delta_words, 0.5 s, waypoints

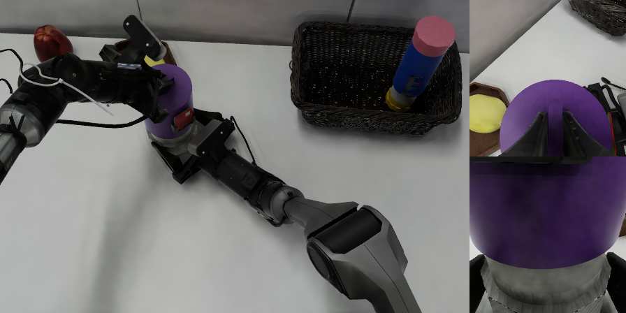R -107 920 469, -76 13 64, 64 0 77, 89. L -112 761 470, 51 73 45, 62 6 -78, 10. Camera 951, 0 91 41, 100 0 0

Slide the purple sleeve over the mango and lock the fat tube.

R right 1 away 1 cw 1 close 12 L up 1 away 7 tipnear 2 ccw 4 tipright 3 close 10
